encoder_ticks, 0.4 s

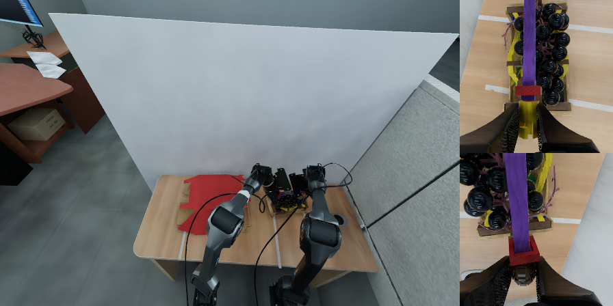R joints -13 105 -88 -11 61 -107, 405 -283 150, 25 -22 -94, 96 18 22, 24. L joints -32 110 -94 -19 60 57, 373 -120 148, 16 -41 -90, -98 -20 -8, 18. Camera -120 79 924, 69 3 -72, 8 -100 3
1899,3239,1050,1921,2739,831,24,1689,3304,978,1837,2727,2695,18

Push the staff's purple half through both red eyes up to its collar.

1891,3252,1044,1913,2736,829,0,1688,3303,982,1831,2719,2704,0
